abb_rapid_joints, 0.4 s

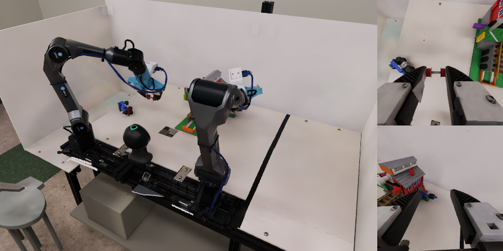R joints 1 74 -35 -41 -19 19, 404 -221 339, 91 25 -33, 35 -89 28, 70. L joints -45 82 -57 31 58 -66, 292 154 271, 49 14 -86, 18 -98 -6, 42. Camera -543 -509 840, 71 40 -57, 49 -87 0
T_ROB_R: MoveAbsJ [0.8,74.0,-35.4,-41.4,-18.7,18.7], vmax, fine, tool0;
T_ROB_R: g_MoveTo 69.8;
T_ROB_L: MoveAbsJ [-45.2,82.0,-57.5,31.2,58.4,-66.3], vmax, fine, tool0;
T_ROB_L: g_MoveTo 41.7;

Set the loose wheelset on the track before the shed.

T_ROB_L: MoveAbsJ [-50.7,90.5,-65.4,37.1,57.1,-72.0], vmax, fine, tool0;
T_ROB_L: g_MoveTo 0.0;
